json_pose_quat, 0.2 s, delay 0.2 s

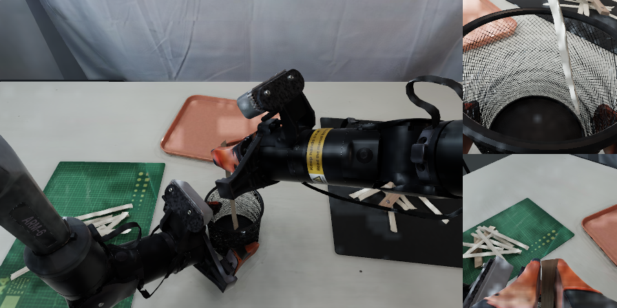R 277 0 187, 48 75 -46, 78 -60 -18, 6. L 256 -7 36, 56 -72 -42, -79 -61 0, 86. Camera -12 -14 483, 70 1 -72, 0 -100 -1
{"right": {"position": [0.277, 0.000, 0.187], "rotation": [0.298, -0.786, -0.332, -0.429], "gripper": 0.006}, "left": {"position": [0.256, -0.007, 0.036], "rotation": [0.236, 0.756, -0.370, 0.486], "gripper": 0.086}}

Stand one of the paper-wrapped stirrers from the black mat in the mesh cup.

{"right": {"position": [0.277, -0.003, 0.137], "rotation": [0.286, -0.789, -0.331, -0.431], "gripper": 0.022}, "left": {"position": [0.255, -0.006, 0.034], "rotation": [0.235, 0.757, -0.374, 0.482], "gripper": 0.079}}
